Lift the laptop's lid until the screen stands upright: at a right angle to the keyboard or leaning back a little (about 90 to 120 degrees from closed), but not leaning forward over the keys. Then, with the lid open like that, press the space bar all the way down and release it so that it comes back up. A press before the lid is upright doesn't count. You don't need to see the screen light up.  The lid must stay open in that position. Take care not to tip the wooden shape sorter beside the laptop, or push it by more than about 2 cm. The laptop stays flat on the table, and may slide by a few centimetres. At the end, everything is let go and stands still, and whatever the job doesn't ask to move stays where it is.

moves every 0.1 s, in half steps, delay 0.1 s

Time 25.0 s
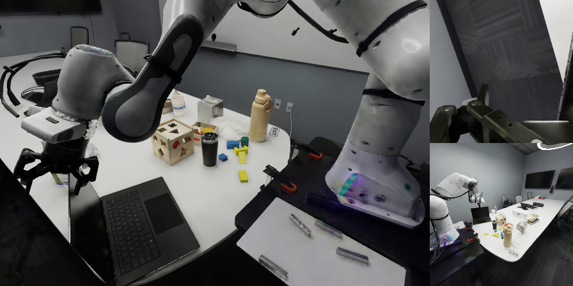C533 R404602336456587476573550546088e528493382

R456502481494508497500
R493488503496508497500
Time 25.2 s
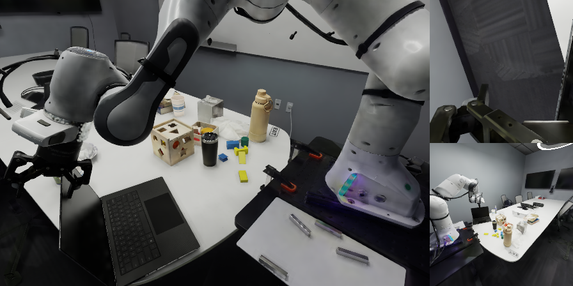C533 R401602335456586475573551546088e526495382

R529476523497506495500
R557464537497506495500
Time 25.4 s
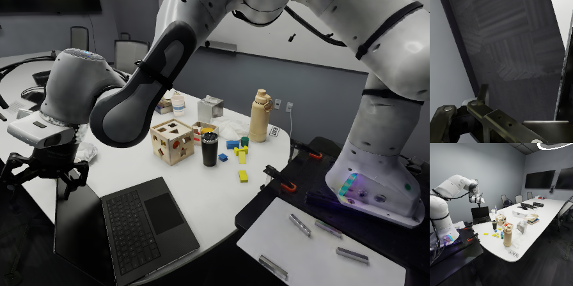C533 R401602335456586475573551545088e527495382

R583466552497506495500
R602472559497506495500
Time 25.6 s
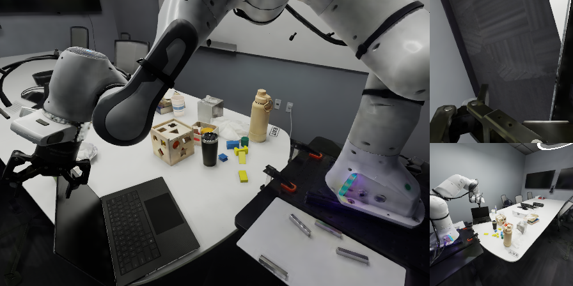C533 R403601337455586475573551545088e528493384

R612480560499504496500
R619494555501504494500
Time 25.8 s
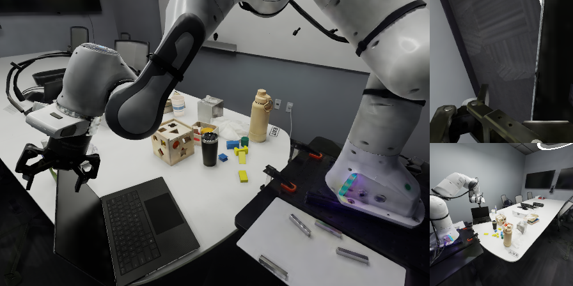C533 R409600342455586475574552543088e531489387

R619504551501502492500
R618512549504500490500
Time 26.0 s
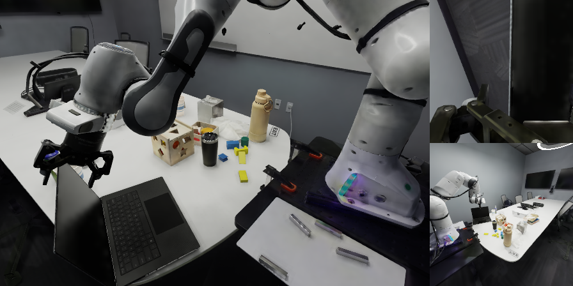C533 R417602346456586475575551543088e535485389

R612520548504500490500
R608526547505500493500
